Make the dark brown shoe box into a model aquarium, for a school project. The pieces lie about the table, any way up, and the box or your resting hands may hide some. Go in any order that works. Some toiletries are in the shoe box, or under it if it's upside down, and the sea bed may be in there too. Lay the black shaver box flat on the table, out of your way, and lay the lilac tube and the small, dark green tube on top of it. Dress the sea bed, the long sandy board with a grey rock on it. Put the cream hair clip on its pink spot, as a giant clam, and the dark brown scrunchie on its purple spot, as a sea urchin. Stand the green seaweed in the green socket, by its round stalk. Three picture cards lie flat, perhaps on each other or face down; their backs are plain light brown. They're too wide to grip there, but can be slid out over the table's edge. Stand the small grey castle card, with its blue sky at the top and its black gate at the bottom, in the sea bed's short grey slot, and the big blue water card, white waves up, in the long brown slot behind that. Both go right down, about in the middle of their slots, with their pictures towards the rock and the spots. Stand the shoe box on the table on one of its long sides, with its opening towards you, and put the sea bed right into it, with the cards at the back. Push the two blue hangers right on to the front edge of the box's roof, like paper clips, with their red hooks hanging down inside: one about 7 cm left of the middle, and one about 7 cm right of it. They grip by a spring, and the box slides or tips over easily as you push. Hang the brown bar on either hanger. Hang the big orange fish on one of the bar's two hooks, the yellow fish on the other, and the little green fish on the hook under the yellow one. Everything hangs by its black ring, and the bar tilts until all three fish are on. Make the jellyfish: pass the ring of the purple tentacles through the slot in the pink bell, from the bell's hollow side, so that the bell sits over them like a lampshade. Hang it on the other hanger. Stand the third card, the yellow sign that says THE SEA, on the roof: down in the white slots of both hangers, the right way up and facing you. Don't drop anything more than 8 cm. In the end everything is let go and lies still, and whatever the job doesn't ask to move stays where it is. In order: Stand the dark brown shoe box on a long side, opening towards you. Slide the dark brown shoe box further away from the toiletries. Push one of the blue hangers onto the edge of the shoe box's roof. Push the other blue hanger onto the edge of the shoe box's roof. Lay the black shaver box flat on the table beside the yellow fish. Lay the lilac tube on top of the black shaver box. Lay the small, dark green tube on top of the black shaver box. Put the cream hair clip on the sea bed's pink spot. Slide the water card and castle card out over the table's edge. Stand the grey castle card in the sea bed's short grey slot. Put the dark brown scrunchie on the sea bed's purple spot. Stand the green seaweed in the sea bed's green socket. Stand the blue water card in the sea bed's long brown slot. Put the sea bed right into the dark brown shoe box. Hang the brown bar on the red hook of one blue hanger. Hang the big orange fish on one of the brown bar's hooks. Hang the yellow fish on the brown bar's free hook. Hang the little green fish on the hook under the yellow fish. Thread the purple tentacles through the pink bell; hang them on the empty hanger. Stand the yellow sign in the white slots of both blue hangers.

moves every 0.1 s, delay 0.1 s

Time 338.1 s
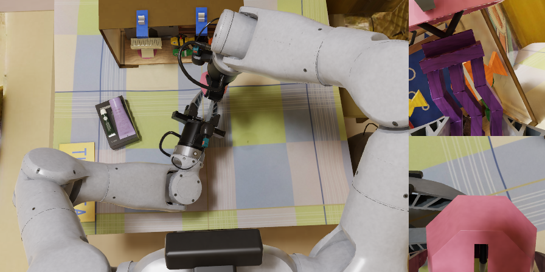C577 R503734334484599504528500596065e562622293 L500751336526505596586544474030e421699271

R500504501
R500505501
R500505500
R500503500
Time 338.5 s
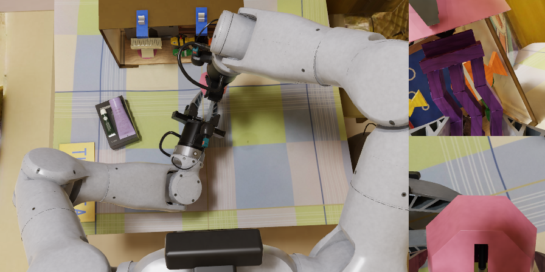C577 R503735334484599505528500596065e561623294 L500751336526505596586544474030e421699271

R500503500
R499504501
R500504501500501500490
R500504501
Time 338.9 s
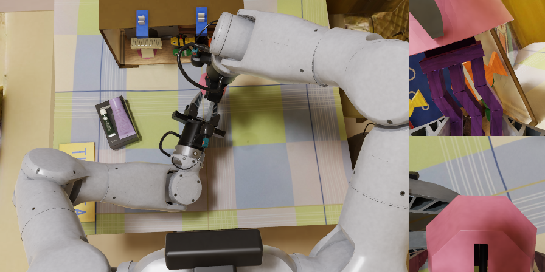C577 R503736334484599505528500596065e561623294 L500751336526505596586544474030e421699271

R500504500
R500503500
R500503501
R500504501
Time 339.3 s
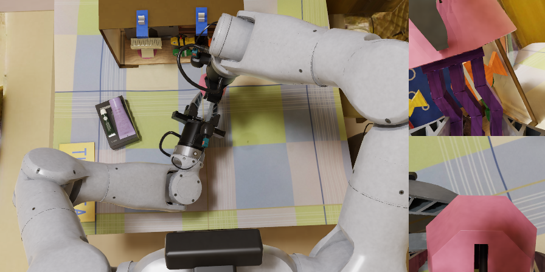C577 R503737334484599505528500596065e561624294 L500751336526505596586544474030e421699271

R500504500
R499504500
R499505501
R499505501
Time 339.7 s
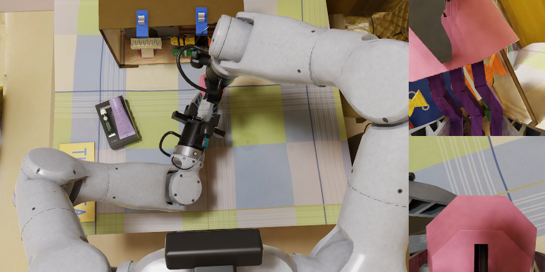C577 R503739334484599505528500596065e560625295 L500751336526505596586544474030e421699271

R500504501
R500504501
R500504501
R500505500
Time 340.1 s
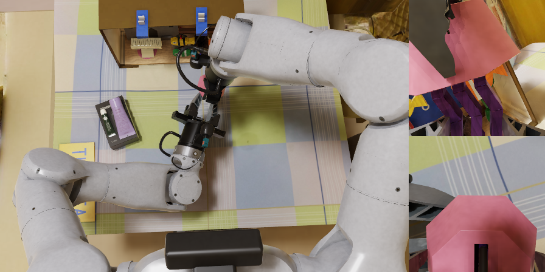C577 R502740334484599505528500596065e560626295 L500751336526505596586544474030e421699271

R500504501
R500504501
R500504501
R500505500
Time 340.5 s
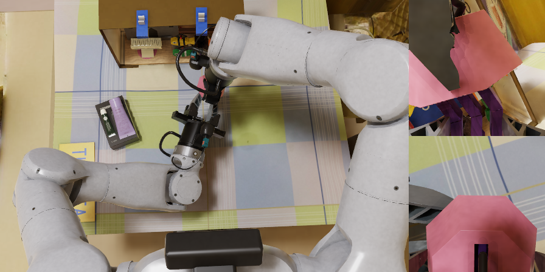C577 R502742335484599505528500596065e559627296 L500751336526505596586544474030e421699271

R500504501
R500503501
R501501501
hold
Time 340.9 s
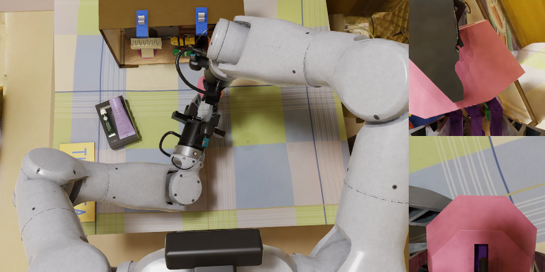C577 R502743335484599505528500596065e559628296 L500751336526505596586544474030e421699271

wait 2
R500500500500500500518
R500500500500500500518
R500500500500500500512
hold
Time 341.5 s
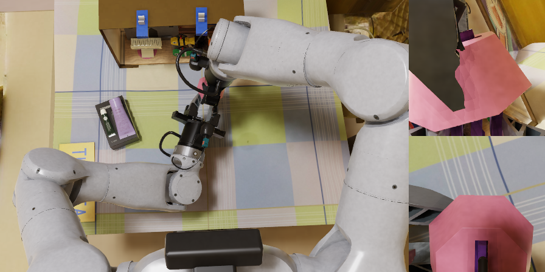C577 R502743335484599505528500596081e559628296 L500751336526505596586544474030e421699271

hold
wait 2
R502490500
R504479499
R508463500
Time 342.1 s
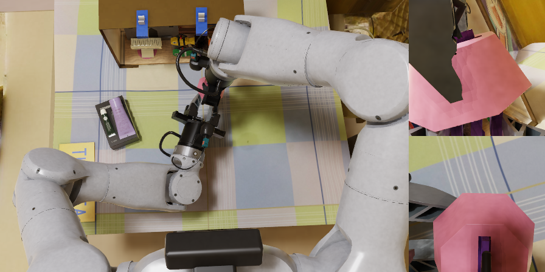C577 R502740334485599504528500596081e560626295 L500751336526505596586544474030e421699271

R511453499
R522452498
R533456496
R524475499
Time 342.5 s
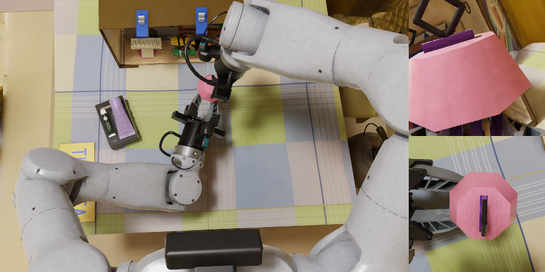C577 R509724332485599504527501596081e566616289 L500751336526505596586544474030e421699271

R508491502
hold
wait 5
L487498509500498499490
L475496518499495498490
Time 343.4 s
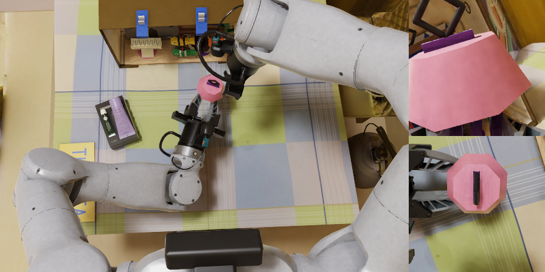C577 R513720333484599505528500596081e570613285 L500751337526505596586543475030e421698271

L468494523500493497490
L482495513500496498490e489500492
L481498513500496499490e489502490
L473498517499494497490
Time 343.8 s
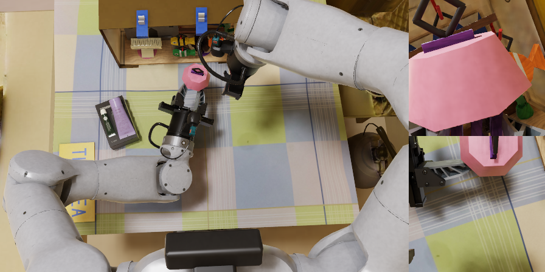C577 R513720333484599505528500596081e570613285 L490749343520504598589540480030e417697270

L467497521499492497490
L480497514500495498490
L481497514500495498490
L473497517500493497490
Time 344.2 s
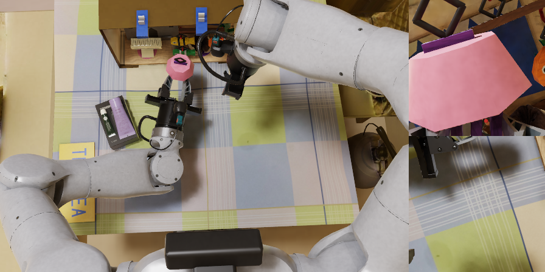C577 R513720333484599505528500596081e570613285 L481748349512504599592537487030e413696268

L469495520500493497490e492499494
L480497513500495498490e494501494
L483498510500495498490
L484498510499495497490
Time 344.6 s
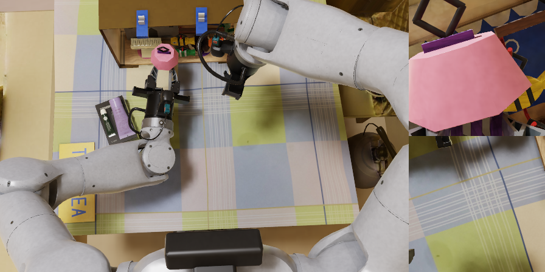C577 R513720333484599505528500596081e570613285 L471747355504504600594533495030e411695266

L484497511499495498490
L488497509500497499490
L490497507500497499490
L491498506500497499490
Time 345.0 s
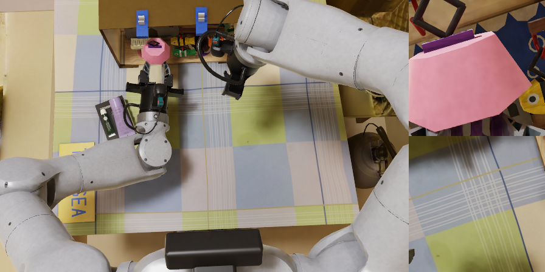C577 R513720333484599505528500596081e570613285 L466746358499505600595530500030e411695266

L492498505
L492498505500498499490
L492498505
L493498505500498499490
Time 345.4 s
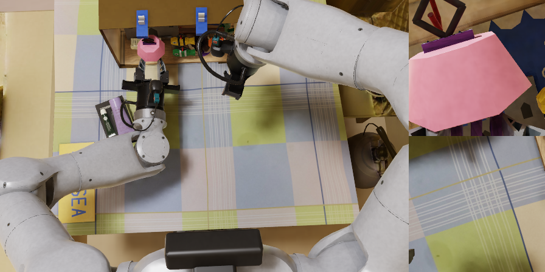C577 R513720333484599505528500596081e570613285 L463746360496505600596529502030e410694266

L495499503e499503496
L498499502e500504496
L498501500
hold
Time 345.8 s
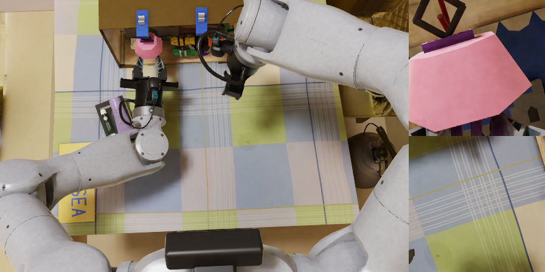C577 R513720333484599505528500596081e570613285 L462745361495505600596528504030e410695265

hold
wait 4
L500500505
L500500509
L499500512
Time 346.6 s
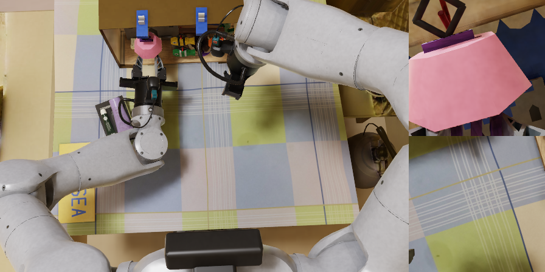C577 R513720333484599505528500596081e570613285 L462745362495505600596529503030e410695265

L500501512
L500502510
L500503508
L500504506
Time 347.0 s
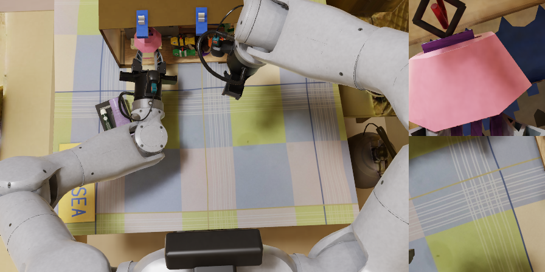C577 R513720333484599505528500596081e570613285 L461746366495505600596529503030e412695267

L500505505
L501506504
L500506504
L501504503
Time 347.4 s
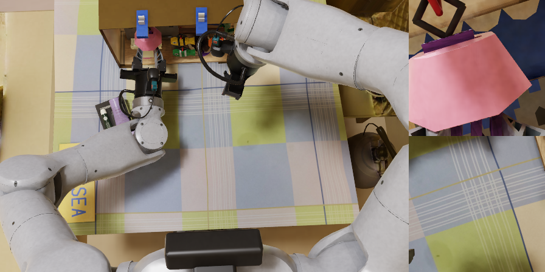C577 R513720333484599505528500596081e570613285 L461748368495505600596529503030e414696267

hold
hold
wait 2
L500500500500500499514
L500500500500500499514
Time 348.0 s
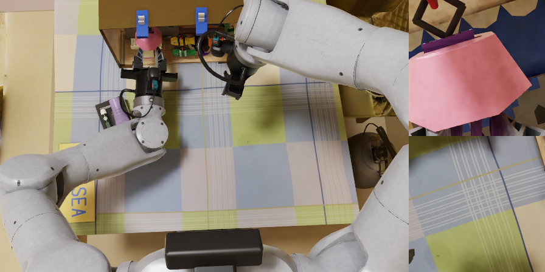C577 R513720333484599505528500596081e570613285 L461749369495505600596528504030e414697268

L499500500500500500511
hold
hold
hold
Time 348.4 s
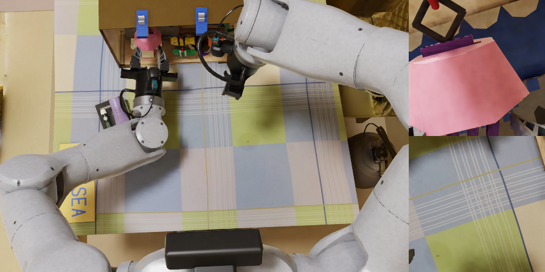C577 R513720333484599505528500596081e570613285 L461749369495505600596528504042e414697267

hold
L500500488
L501499477
L498500468497500500527
L493499465494499500527
L493499474495499500514
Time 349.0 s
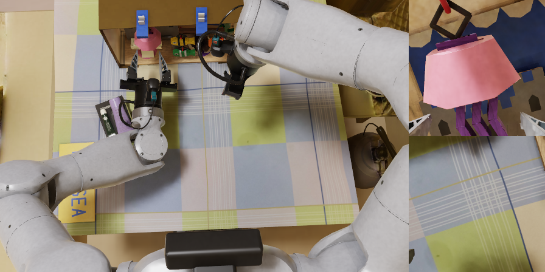C577 R513720333484599505528500596081e570613285 L461748360494507600596528504061e410695264

L485498482490499498500
L475497483484498497500
L471491485483497498500
L474491486483497498500
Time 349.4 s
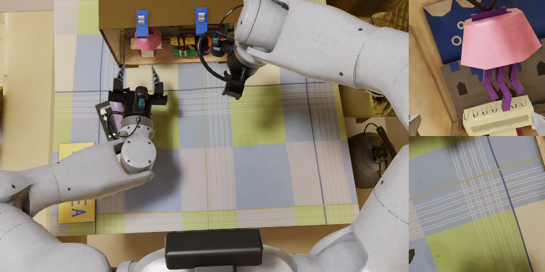C577 R513720333484599505528500596081e570613285 L454749350492526596597525501068e400688259

L477492487483497497500
L477493487483497497500
L478494488483498498500
L478495489483498498500
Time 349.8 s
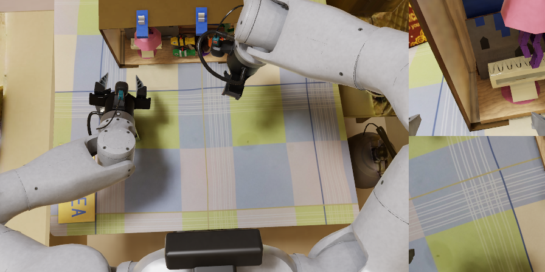C577 R513720333484599505528500596081e570613285 L444748343490552585598521498068e391678252

L479496489483497498500
L480497489484497498500
L482498490484497498500
L481500490483497498500
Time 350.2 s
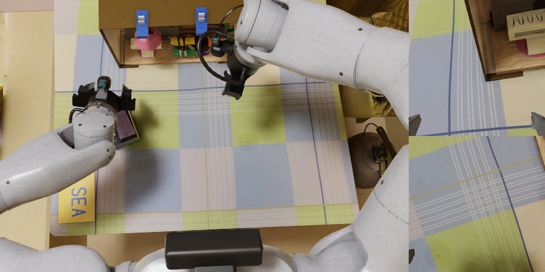C577 R513720333484599505528500596081e570613285 L436749337490573567599516497068e387670248

L481502491483497498500
L480503491483497499500
L481505491483497498500
L481506491483497498500
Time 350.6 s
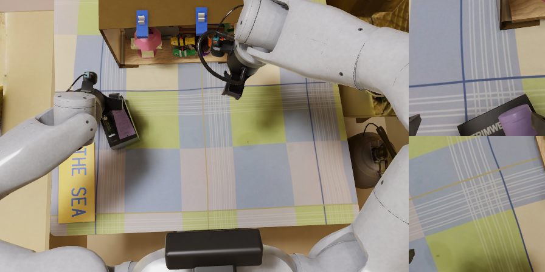C577 R513720333484599505528500596081e570613285 L429752331491589544599511497068e386667248

L481509490483497499500
L482510490483497499500
L483512490483496498500
L482514490483496498500
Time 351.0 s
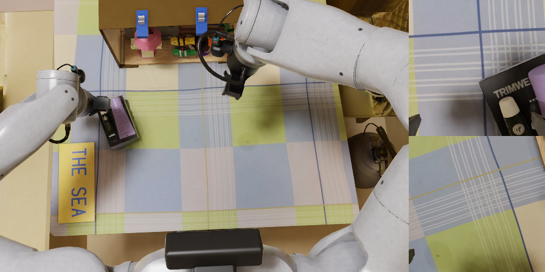C577 R513720333484599505528500596081e570613285 L423756325494598519600506499068e387666251

L482517488482497499500
L482519488482497499500
L484519489483498499500e515482532
L486517490486498499500e519466539
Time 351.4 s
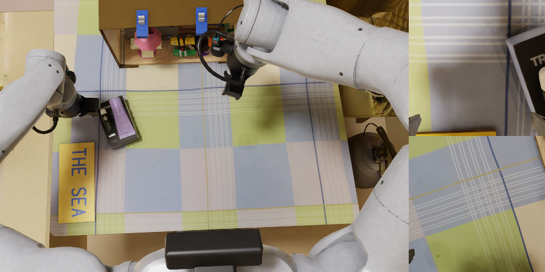C577 R513720333484599505528500596081e570613285 L417763319499600492600501502068e391667258

L482511493488499501500e524463540
L483504499494499503500
L486503500496500504500
L494506496494499500500
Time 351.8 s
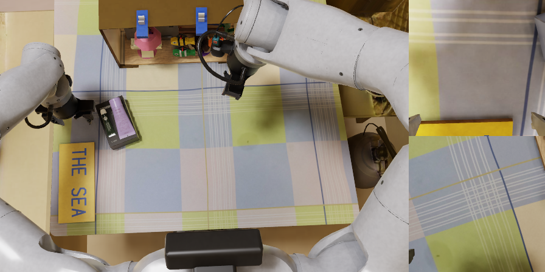C577 R513720333484599505528500596081e570613285 L413768316501598479600500504068e397657271

L493507496494499500500e523487524
L490504498495500502500
L491504498496501502500
L494505497496500501500
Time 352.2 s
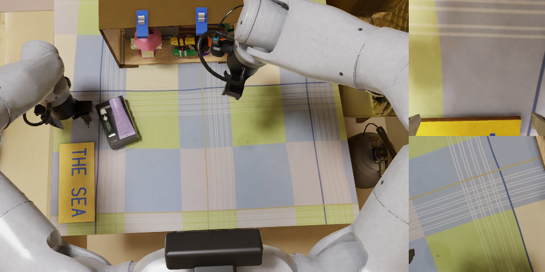C577 R513720333484599505528500596081e570613285 L411770314503596471600499506068e405653279

L493505496496500501500
L493504497496500501500
L494502499497501502500e516498511
L496500500
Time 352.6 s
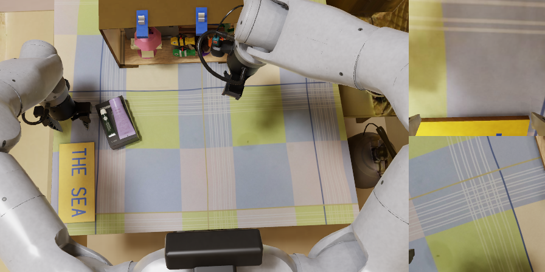C577 R513720333484599505528500596081e570613285 L410772313503594466600499507068e411653283

hold
hold
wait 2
L500506497
L500512494
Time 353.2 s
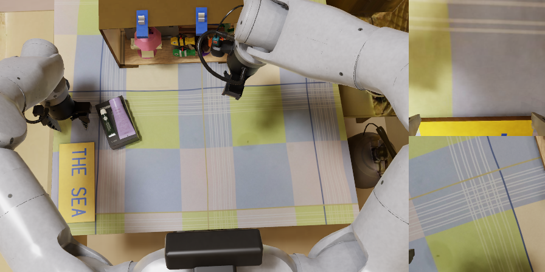C577 R513720333484599505528500596081e570613285 L409773313502594466600500506068e412653285

L500514493
L500512495
L500511497e511502506
L501510497e513501508
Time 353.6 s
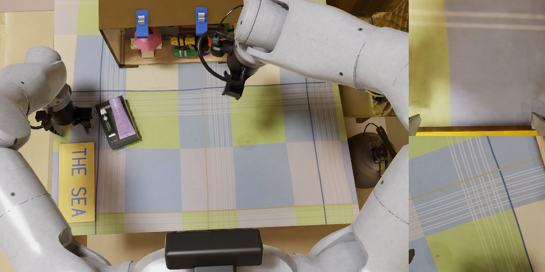C577 R513720333484599505528500596081e570613285 L410777310502594466600500506068e413655285

L497505488
L499502479
L500500475
L501499475
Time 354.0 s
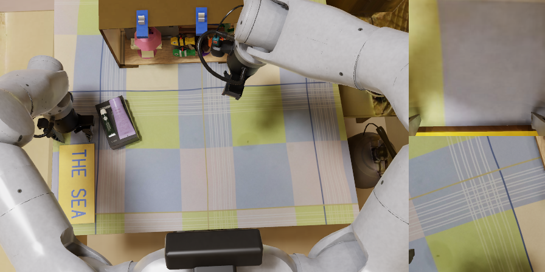C577 R513720333484599505528500596081e570613285 L410779305501594466600501506068e414653286

L501499475e497486498
L501499474e498486498
L500499474
L500500475
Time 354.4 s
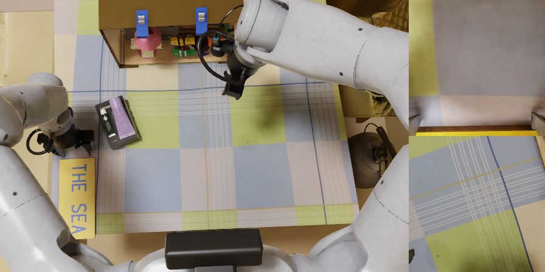C577 R513720333484599505528500596081e570613285 L411779295502594466600500506068e412648284

L500478495500499499461
L499456514500499499461
L499468519502500500476
L500491507501500500495e504491501
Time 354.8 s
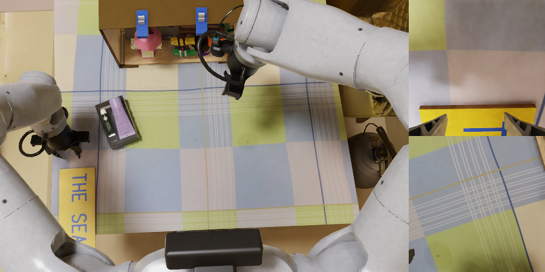C577 R513720333484599505528500596081e570613285 L410770295502594466600500506033e410640282

L500500498
hold
hold
hold
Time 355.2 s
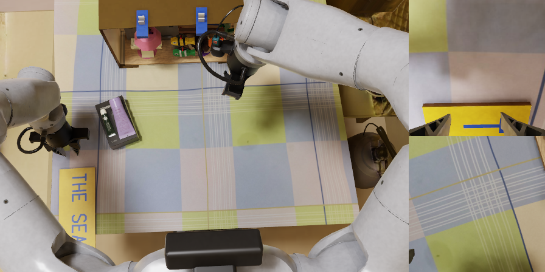C577 R513720333484599505528500596081e570613285 L410768295502594466600500506031e411639282

L499501500e498500499
L498501499501498498500e493501495
L496502498502496495500e485503490
L493502498503493492500e478505484
L490502497504491490500e472507478
L487502493504489489500e468508472
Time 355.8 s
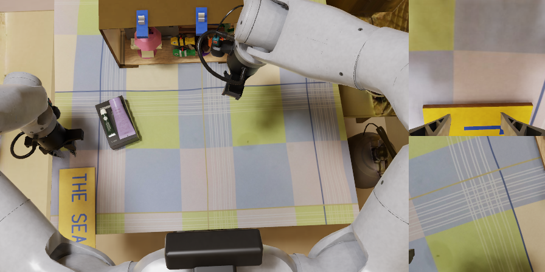C577 R513720333484599505528500596081e570613285 L408769294513594469599491513031e405640276

L485501490505487488500e466511465
L483501487506486487500e465513459
L481501482506485486500e466515453
L479501477506483486500e469518448
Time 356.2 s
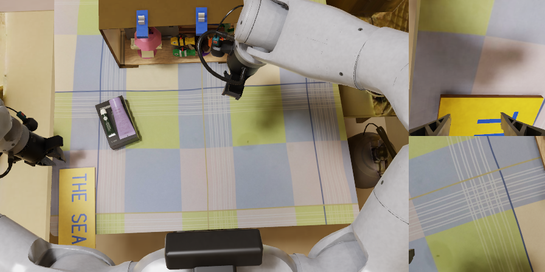C577 R513720333484599505528500596081e570613285 L403770289534592481592472528031e392645261

L479501471506482486500e473519443
L480501466506482486500e478521439
L482501462506481486500e485522437
L484501457505481487500e491522436
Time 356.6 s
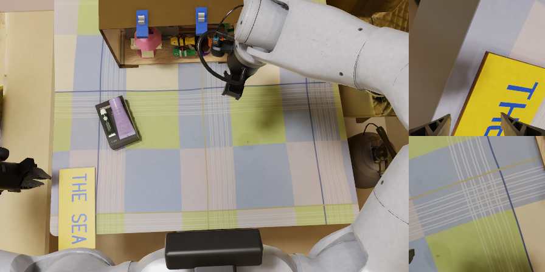C577 R513720333484599505528500596081e570613285 L395770277555584500575451545031e383652238

L487502453504481488500e498522437
L490502450504481489500e504520439
L499503453504482488500e509521443
L501501454504483490500e513518448
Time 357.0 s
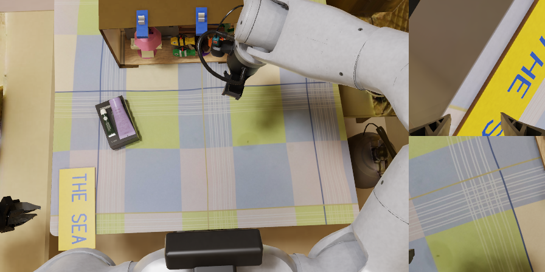C577 R513720333484599505528500596081e570613285 L392770257566572521552436557031e383661213

L504502457503483491500e516516452
L506502460502485492500e517515459
L507501466502487493500e517513466
L507500474502490494500e515511473
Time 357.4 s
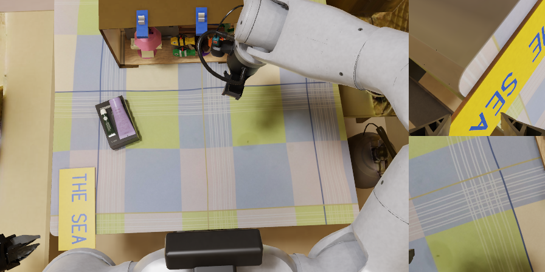C577 R513720333484599505528500596081e570613285 L395770240568562539530428563031e389667196

L506500480501493496500e512508481
L503500490501495498500e507505489
L501500496e503502496
hold
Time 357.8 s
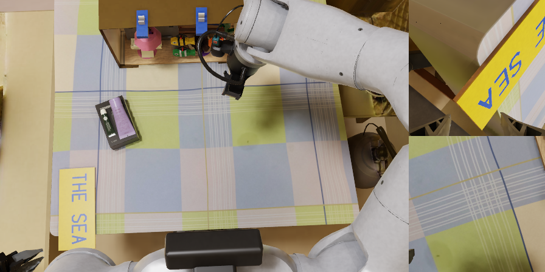C577 R513720333484599505528500596081e570613285 L397770233568558546520426564031e394670188

hold
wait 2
L500501500503497500500e503504496
L500503501510489500500e514513485
L503506499518480499500e527525474
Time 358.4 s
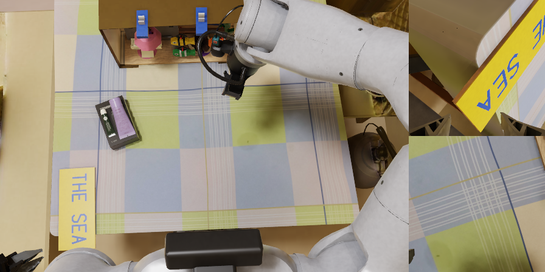C577 R513720333484599505528500596081e570613285 L397770234565556551518423561031e396672186

L509508496523474499500e539533469
L515510494522473500500e544535472
L519509493518477500500e542531479
L515506495512486499500e529522489
